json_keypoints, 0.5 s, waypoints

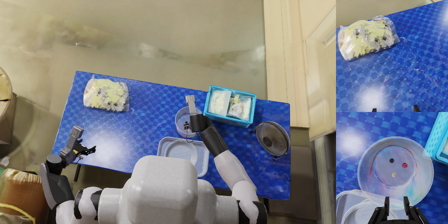R 403 -93 151, 18 3 -98, 17 -98 1, 26. L 269 421 174, 53 -22 -82, -41 -91 -1, 70. Camera 16 5 1548, 31 2 -95, 7 -100 0
{"right": {"points": [381.5, -96.4, 268.6, 398.6, -70.6, 150.4, 406.7, -116.0, 150.6]}, "left": {"points": [205.6, 447.8, 272.8, 250.4, 379.7, 173.8, 287.3, 462.2, 175.0]}}

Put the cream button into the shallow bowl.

{"right": {"points": [401.9, -91.8, 133.1, 418.9, -66.3, 14.9, 426.9, -111.5, 15.2]}}
